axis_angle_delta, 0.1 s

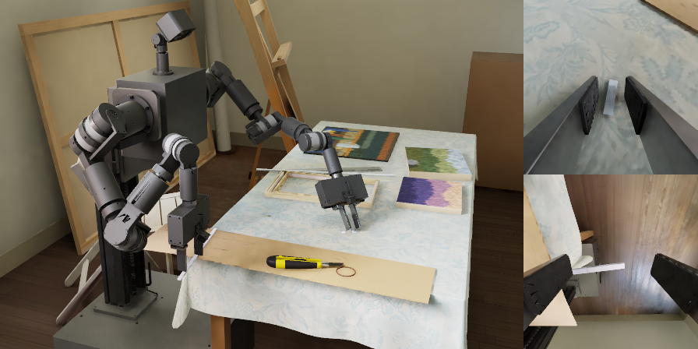R 287 -415 65, -2 1 -100, -2 -100 0, 86. L 637 42 21, 44 -46 -77, -72 -69 0, 27. Camera 951 -1677 823, -32 88 -34, 94 34 0

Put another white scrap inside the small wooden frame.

right position: 0.0 0.0 0.0
left position: 0.0 0.1 -0.2; rotation: -0.97 0.01 0.23 0.1; gripper: 2.7
